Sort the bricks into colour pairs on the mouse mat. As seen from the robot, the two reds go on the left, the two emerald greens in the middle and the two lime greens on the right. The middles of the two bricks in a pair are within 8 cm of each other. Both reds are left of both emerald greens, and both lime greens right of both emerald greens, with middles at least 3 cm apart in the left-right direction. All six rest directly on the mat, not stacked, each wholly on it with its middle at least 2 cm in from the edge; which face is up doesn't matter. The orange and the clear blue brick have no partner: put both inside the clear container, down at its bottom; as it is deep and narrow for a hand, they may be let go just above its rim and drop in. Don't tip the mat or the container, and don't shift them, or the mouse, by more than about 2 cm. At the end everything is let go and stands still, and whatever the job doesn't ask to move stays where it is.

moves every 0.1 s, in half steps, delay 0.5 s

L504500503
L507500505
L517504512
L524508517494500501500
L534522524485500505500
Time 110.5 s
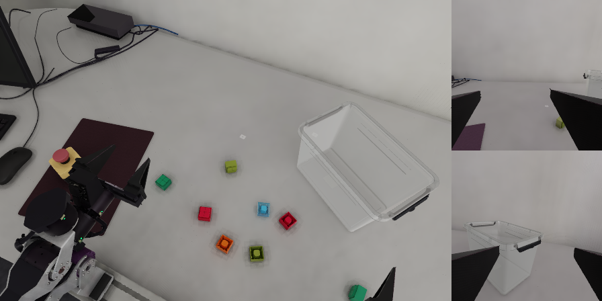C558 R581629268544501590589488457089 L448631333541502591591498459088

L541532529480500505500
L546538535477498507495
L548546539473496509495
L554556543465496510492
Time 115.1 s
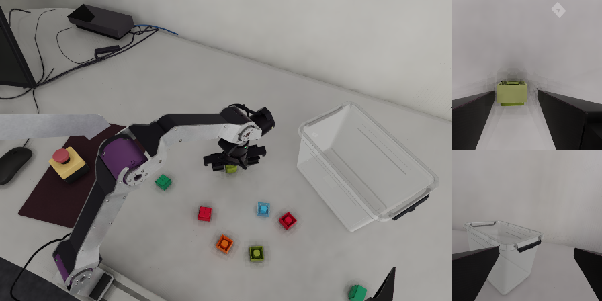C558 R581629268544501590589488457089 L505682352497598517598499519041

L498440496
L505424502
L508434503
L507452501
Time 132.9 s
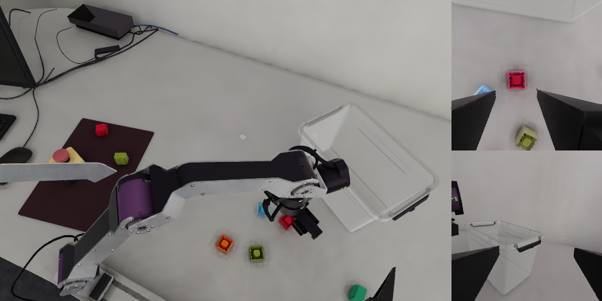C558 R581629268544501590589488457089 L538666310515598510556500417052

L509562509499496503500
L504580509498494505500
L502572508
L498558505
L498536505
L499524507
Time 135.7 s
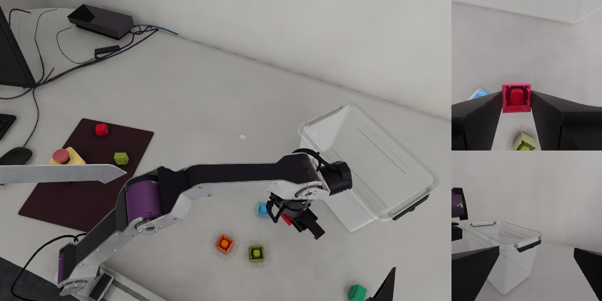C558 R581629268544501590589488457089 L539669310514598510558500419031

hold
L489502505500498500490
L478502509
L449500523500494500490
L427496533500490500490
L394494547500484500490
L373494555500482500490
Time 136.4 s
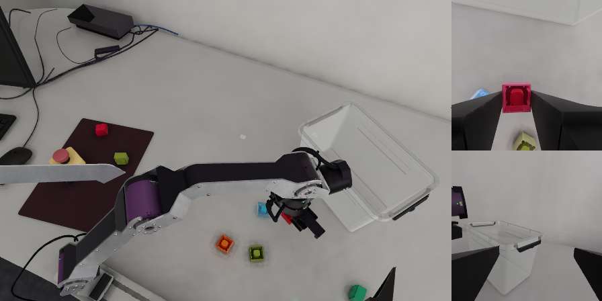C558 R581629268544501590589488457089 L539669311514598510559500419031

L359494557498478501490
L357492558500476500490
L359492557499476498490
L359494557499474498490
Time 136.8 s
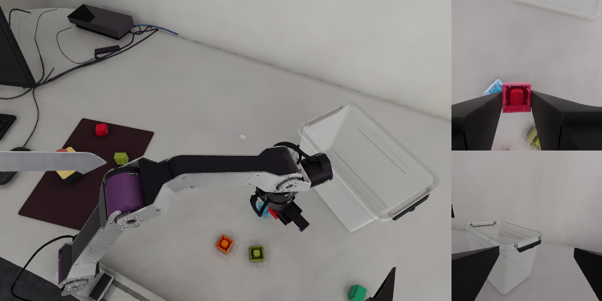C558 R581629268544501590589488457089 L529669316514598511562500422031

L359494557499472498490
L359496557500470500490
L360496559500470500490
L362496558501470497490
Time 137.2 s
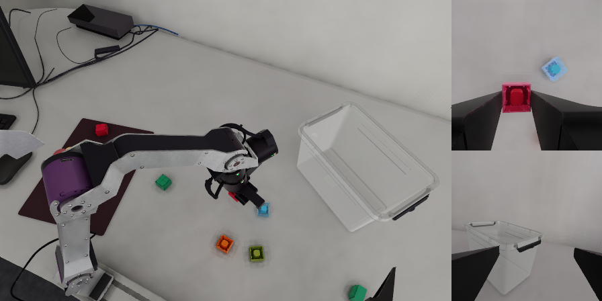C558 R581629268544501590589488457089 L504669327511598513572501431031

L362496558501468497490
L360496559499468498490
L362498560499470498490
L361498561500470500490
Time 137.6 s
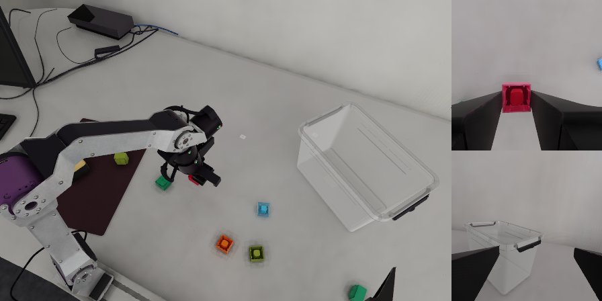C558 R581629268544501590589488457089 L477668338508599515583501444031

L360500559500470500490
L361500561499470498490
L361502561499472498490
L361504561499474498490
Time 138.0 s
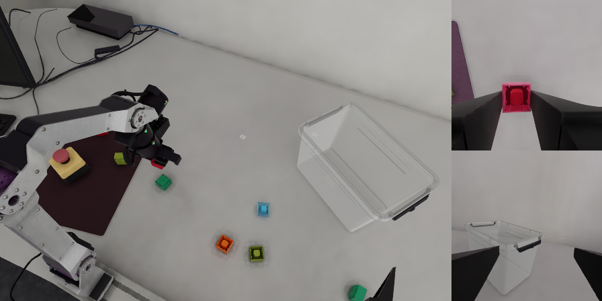C558 R581629268544501590589488457089 L451668350506598517591501460031

L367514560497476499490
L370526558497478499490
L403550547497486499490
L430568534496490497490
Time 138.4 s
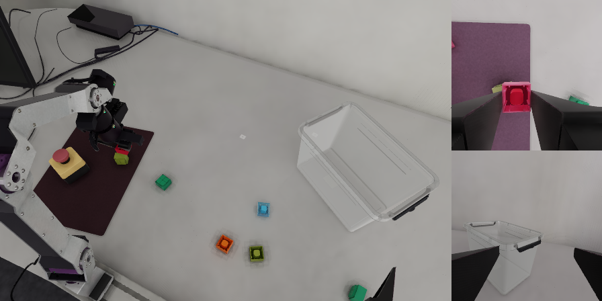C558 R581629268544501590589488457089 L425667361503598518597501476031

L468568517
L489558510
L500540504
L503528501
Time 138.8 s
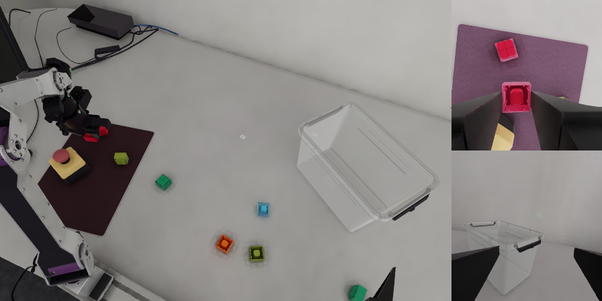C558 R581629268544501590589488457089 L400669372500598518599502490031

L504520498
L505514496
L504508498500500500523
L503504501500500500523
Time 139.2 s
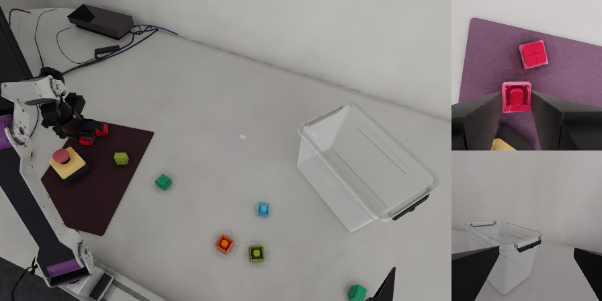C558 R581629268544501590589488457089 L393679376500598517600501493031

L504502500499502498520
L504502500
hold
hold
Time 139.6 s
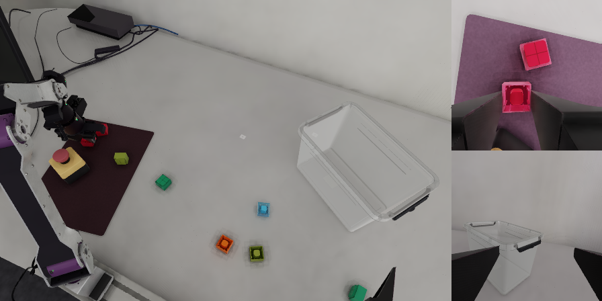C558 R581629268544501590589488457089 L393681376500598517600501493032

hold
hold
hold
hold
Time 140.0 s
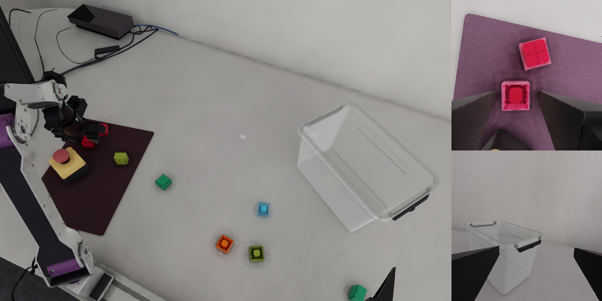C558 R581629268544501590589488457089 L393682376500598517600501493052

L500484500
L499468498
L504436498
L510410497507504501500
L542416482510512497500
L576436463509520496500
L612468437507530492500
L630488424506536490500
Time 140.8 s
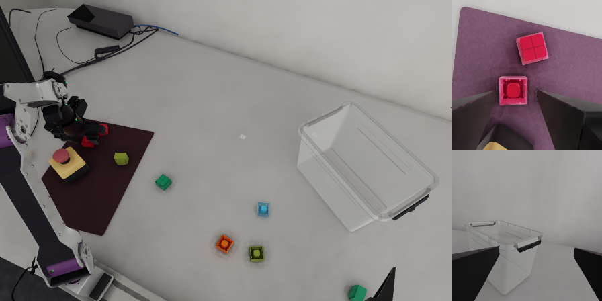C558 R581629268544501590589488457089 L394680374502599514600499492052

L634494419508538489500
L635496421508542489500
L635496421509544487500
L635498421509546487500
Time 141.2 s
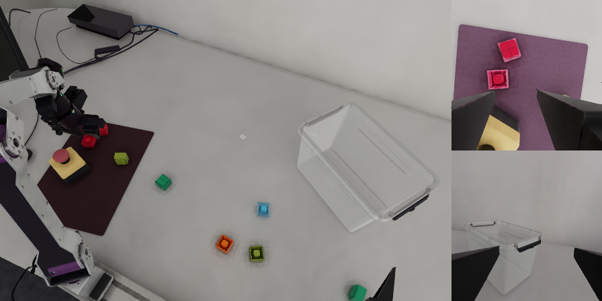C558 R581629268544501590589488457089 L403667369506598518599497483052

L633498420509548487500
L634498419510552484500
L634500419510552484500
L634500419510552484500
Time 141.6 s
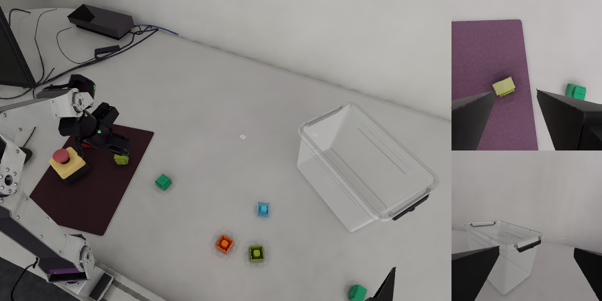C558 R581629268544501590589488457089 L432667353521596518589489455052

L634502419510554484500
L633502418510554484500
L633502416508554485500
L633504416507554483500
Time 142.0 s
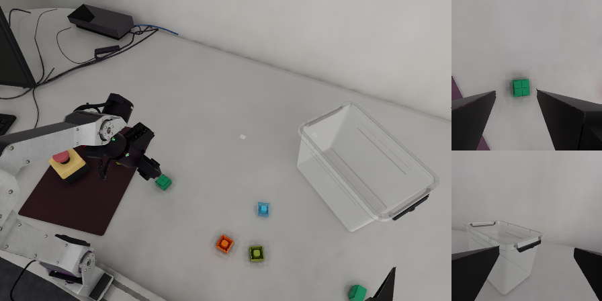C558 R581629268544501590589488457089 L454667340534593515571485432052

L633506416506554486500
L633506418506554486500
L636504419506552486500
L634506419506550486500
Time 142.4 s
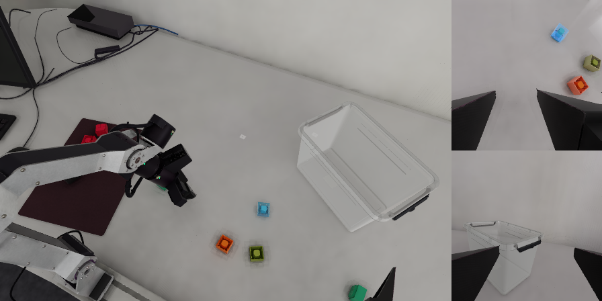C558 R581629268544501590589488457089 L480667326548587507542484410052

L636506419506548486500
L637506420506546486500
L637508420506544486500
L637508420506542486500
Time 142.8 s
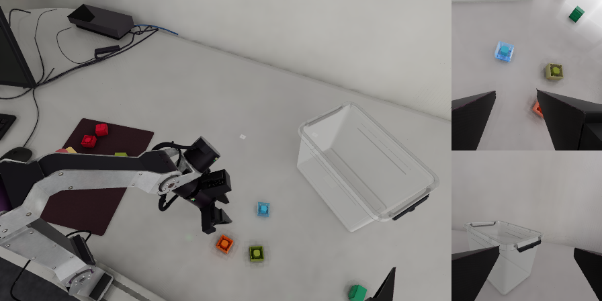C558 R581629268544501590589488457089 L505668311557582492507486401052

L635508421506540488500
L632508423506536488500
L611508435505526491500
L591508445504520494500
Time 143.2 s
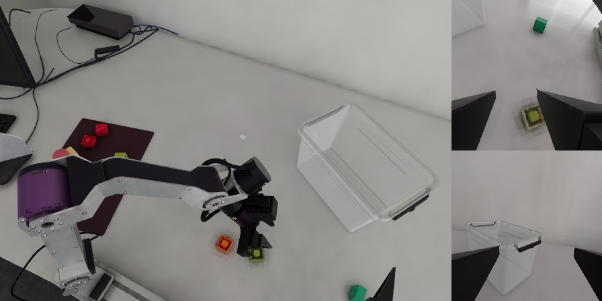C558 R581629268544501590589488457089 L530668296560577477474491404052

L562506463501514497500
L545502474501510497500
L523502489
L511500495
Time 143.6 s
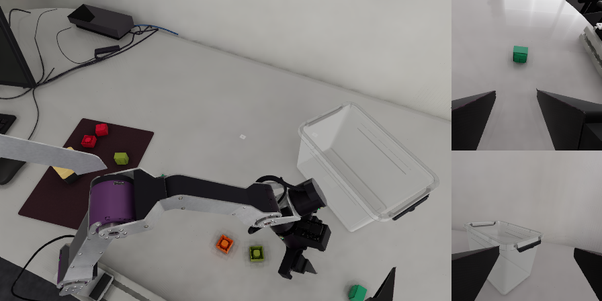C558 R581629268544501590589488457089 L556669280559573464449499414052

L504498498
L501498497
L501496497
L501496497
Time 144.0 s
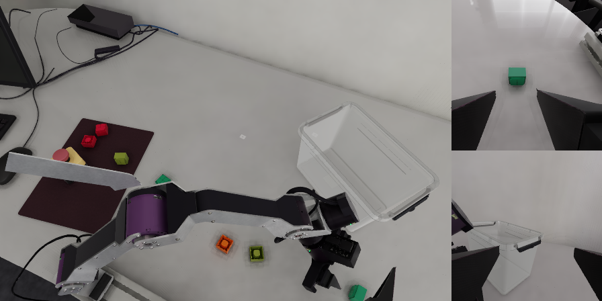C558 R581629268544501590589488457089 L565669276557572461443500418052

L502498499
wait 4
L511512490499498498500
L524526482
L534548470500496500500
L540562467
L533558473
L526546481
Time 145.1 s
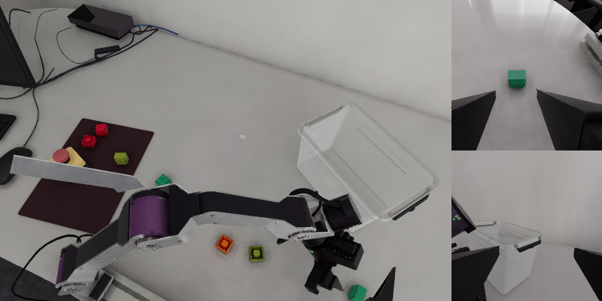C558 R581629268544501590589488457089 L566669275557572461443501418052

L518530491
L513520494
L506510499501498502460
L501504502499498503460
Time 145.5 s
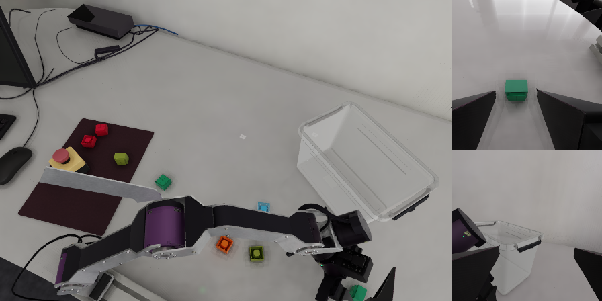C558 R581629268544501590589488457089 L573677269558571461444501417052

L499500503498498501460
L497502504500498500469
L490484507500498500469
L481466511499500503469
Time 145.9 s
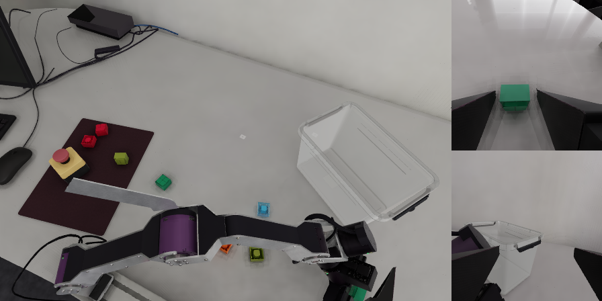C558 R581629268544501590589488457089 L575681268558572462444501417046

L476440518
L476424525
L481436525
L485454519
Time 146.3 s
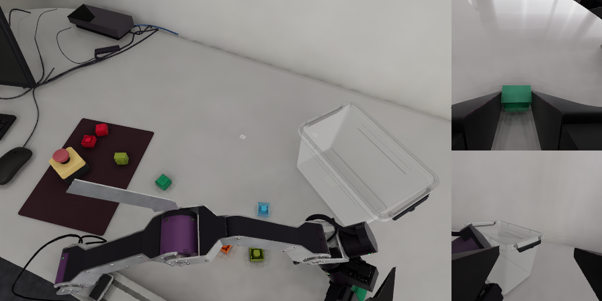C558 R581629268544501590589488457089 L576681267558572462444501417031

L490480512
L493494508
L495502507
L495504507
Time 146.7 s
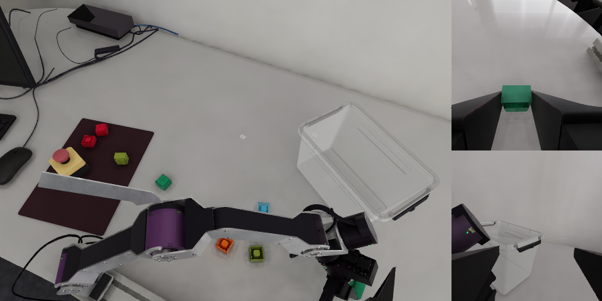C558 R581629268544501590589488457089 L572671269558572462444500417031

L495506507
L496506506
L497502504
hold
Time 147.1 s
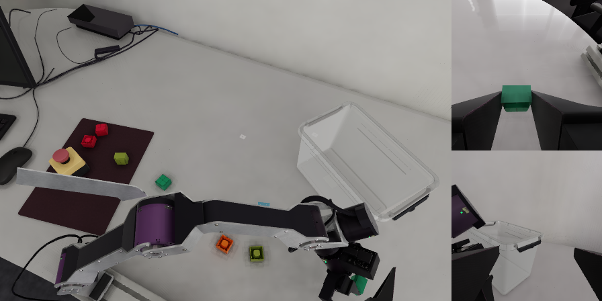C558 R581629268544501590589488457089 L571666270558572462444501417031

hold
hold
hold
L492500506499496498490
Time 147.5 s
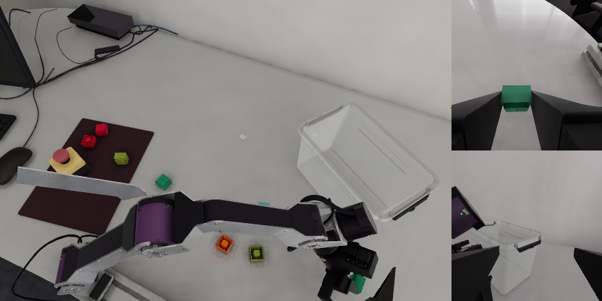C558 R581629268544501590589488457089 L570667271558572462445501417031

L484500512499494498490
L464498526502488499490
L451494537502484499490
L422492555500472500490
L403492571500464500490
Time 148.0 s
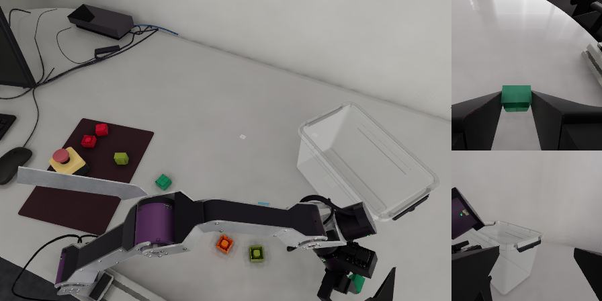C558 R581629268544501590589488457089 L570667271558572462445500417031

L384492581502456499490
L376492584502450499490
L370492585502444499490
L369490588501442497490
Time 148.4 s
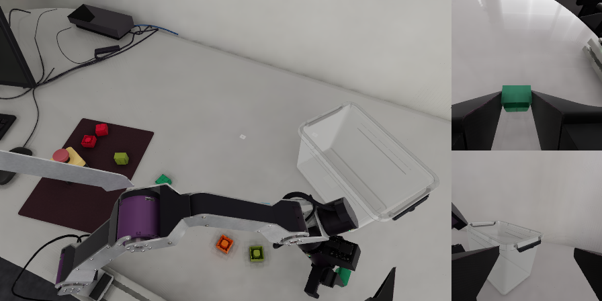C558 R581629268544501590589488457089 L561668278562572468454500411031

L370490585501440497490
L371492587501438497490
L373492586502436499490
L371492587502434499490
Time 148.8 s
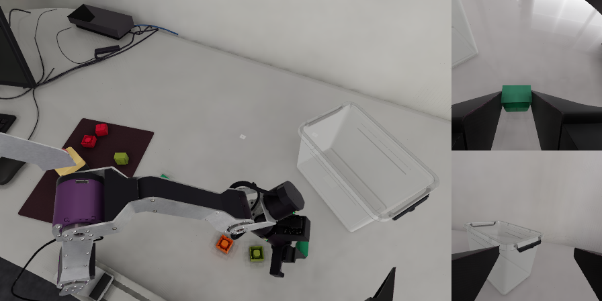C558 R581629268544501590589488457089 L542668292568572488482500402031

L373490586501432497490
L373490586501430497490
L374492588504432498490
L374492588504432498490
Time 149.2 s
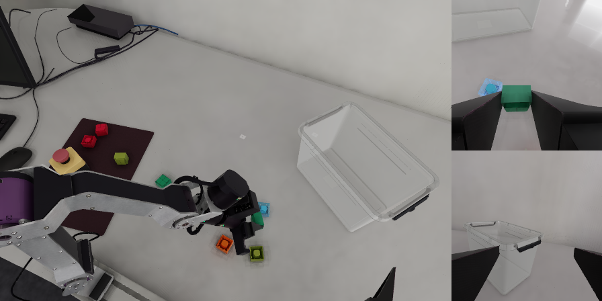C558 R581629268544501590589488457089 L517668309567573516524500403031

L371494587502430499490
L371494587500430500490
L371496587500432500490
L371496587502434499490
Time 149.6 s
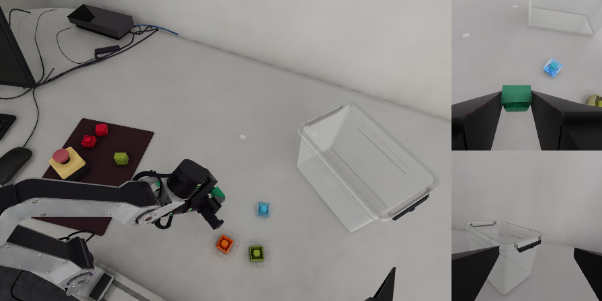C558 R581629268544501590589488457089 L493667326553572545565500424031

L369496588502436499490
L370498590500438500490
L371500591500440500490
L371500591501442502490
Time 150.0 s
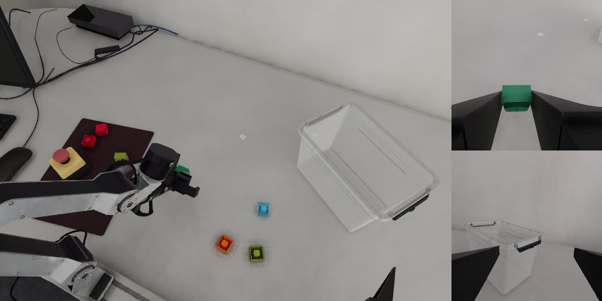C558 R581629268544501590589488457089 L468667342527572564592500461031

L372512589501448502490
L378524588500454500490
L402548572497464499490
L427562560498474501490
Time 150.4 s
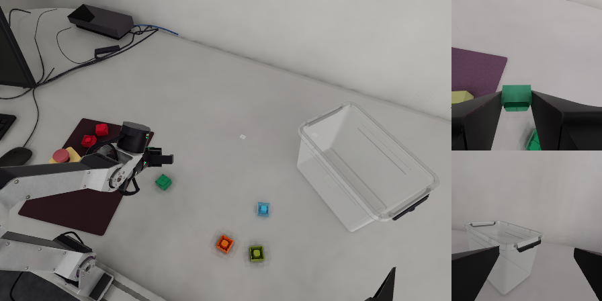C558 R581629268544501590589488457089 L444666358499572569600500502031

L461566534496488502490
L480560519496494502490
L494542510
L497528508
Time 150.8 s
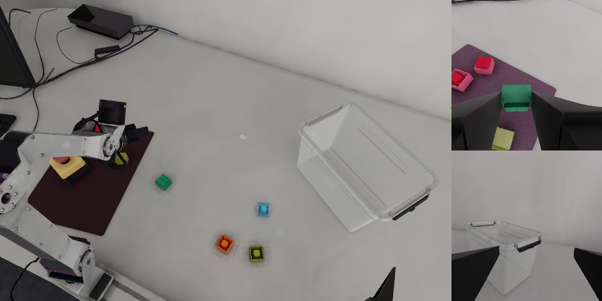C558 R581629268544501590589488457089 L421668374477571566594500533031

L497514508
L498506505
L498500505502500499523
L498498505502500499523
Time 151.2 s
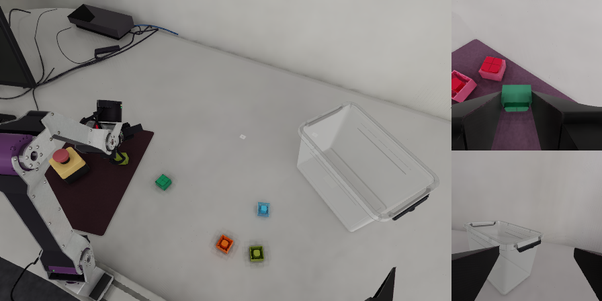C558 R581629268544501590589488457089 L414678380471572563591500541031

L497498504502500499520
L500498504
hold
hold
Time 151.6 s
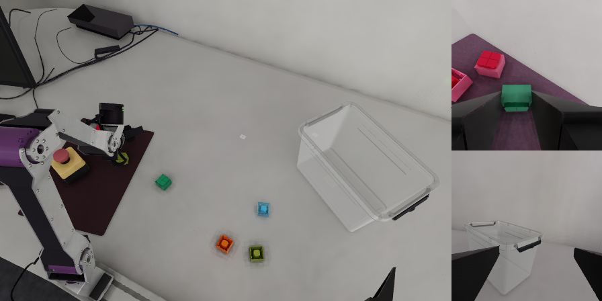C558 R581629268544501590589488457089 L414681381471572563591501541033

hold
L503482496
L505462491
L512436483498504501500
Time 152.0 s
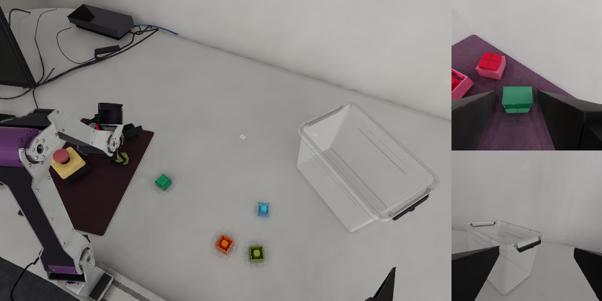C558 R581629268544501590589488457089 L413681381471572563591500541052

L519418480498508501500
L545424460490526503500
L568436443483542502500
L583460424471554501500
L587478418468562502500
L587490418465564501500
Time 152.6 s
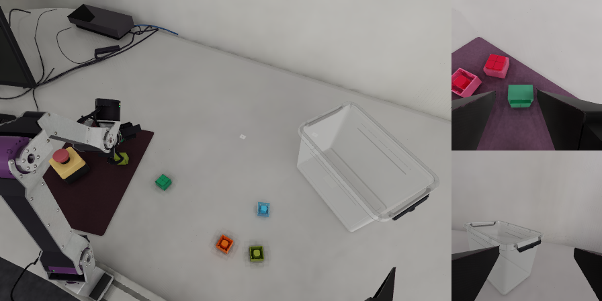C558 R581629268544501590589488457089 L414675378471574561591502541052

L585494419465564501500
L582494422466562503500
L583494424466560503500
L578496431472548502500
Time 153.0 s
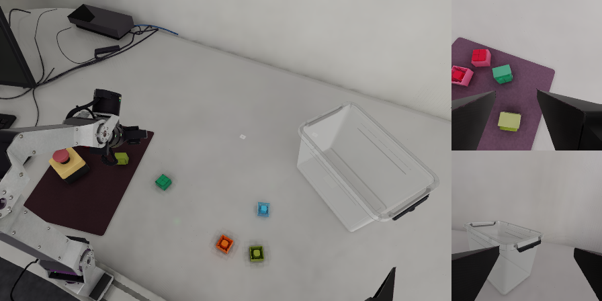C558 R581629268544501590589488457089 L426667366488584553599508510052

L569498440479540502500
L549502454485528501500
L534502466489516501500
L518500482495508503500
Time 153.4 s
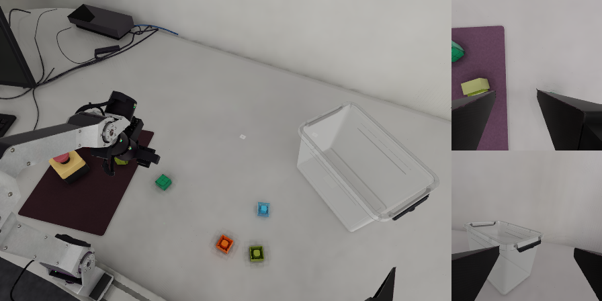C558 R581629268544501590589488457089 L443667348506596528592506460052

L509500491
L503500496
hold
L500500496
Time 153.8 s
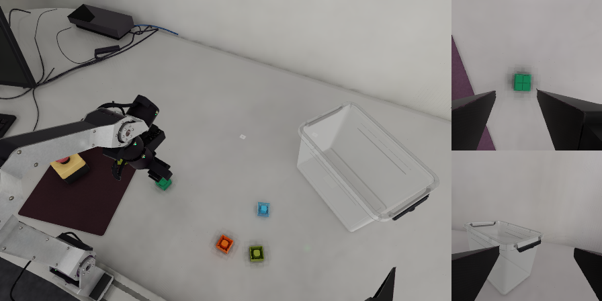C558 R581629268544501590589488457089 L453667340510598517583501444052

hold
hold
hold
hold
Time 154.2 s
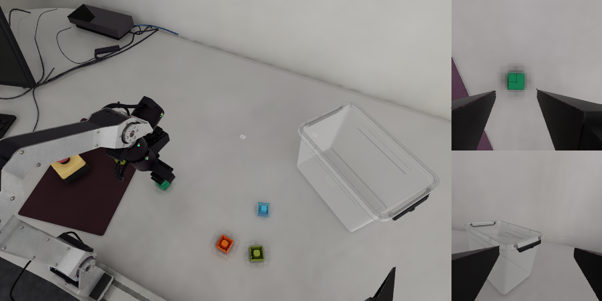C558 R581629268544501590589488457089 L454667338510598515581501442052

hold
L499520503
L501540506499502498500
L501564506
L499580503496504502500
L498570501
L496556497
L497536499
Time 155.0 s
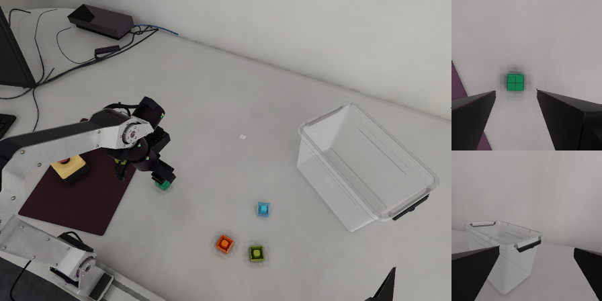C558 R581629268544501590589488457089 L455668339510598516581501441052

L497526499
L497514499498500501460
L496506497500500500460
L497502499500500500460
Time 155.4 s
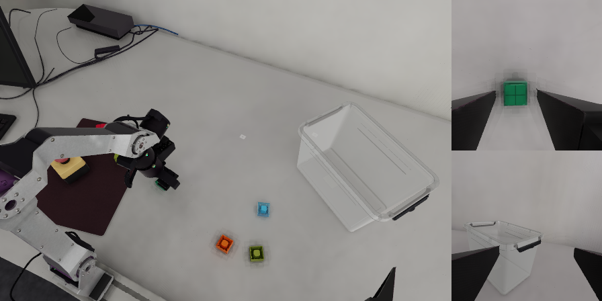C558 R581629268544501590589488457089 L456679341511598516580501440052

L497500499500500500469
L496482497500500500469
L496462495500500500469
L496440497
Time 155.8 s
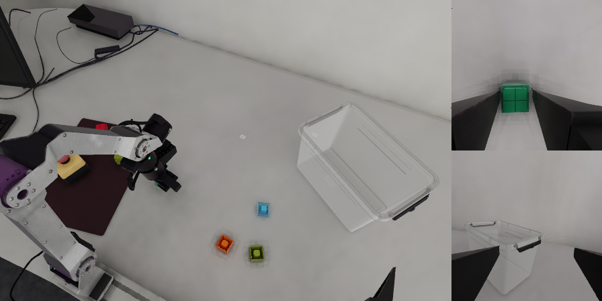C558 R581629268544501590589488457089 L456683341510598515580501440036

L498428505
L500440509
L500454509
L498476505
